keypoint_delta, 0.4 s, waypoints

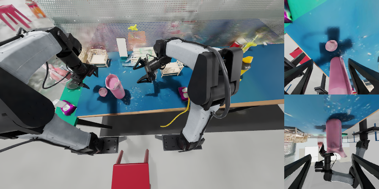R -25 395 312, -85 48 -22, 25 1 -97, 98. L -292 416 276, 2 100 -2, 35 1 94, 87. Camera 554, 1 91 42, 100 -1 0

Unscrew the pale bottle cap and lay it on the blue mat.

R500499500498500505501501497 L499494500501499506497501498
